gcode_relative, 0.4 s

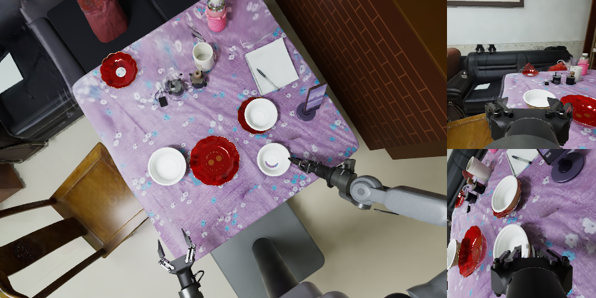R 393 -320 57, 65 32 -69, -35 -68 -65, 25. L 420 215 200, 96 -13 -26, -14 -99 1, 89. Camera 502 -59 1148, 7 -5 -100, -55 -84 0

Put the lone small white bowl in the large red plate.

T1 G91 G1 X11.7 Y6.9 Z-12.3 A0.1 B0.3 C0.5 S20.9
